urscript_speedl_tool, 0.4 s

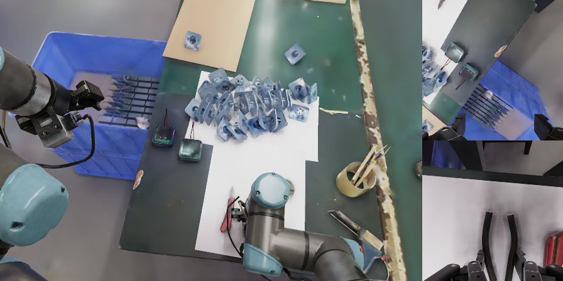R 122 887 176, 0 100 -1, -100 0 8, 43. L -282 539 328, 0 94 33, -88 16 -46, 88. Camera 902, 0 89 45, 100 0 0

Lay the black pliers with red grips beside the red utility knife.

speedl(in_tool([0.000, 0.000, 0.000, 0.00, 0.00, 0.00]), a=5) # right
rq_move(168) # right
speedl(in_tool([0.000, 0.000, 0.000, 0.00, 0.00, 0.00]), a=5) # left
rq_move(0) # left
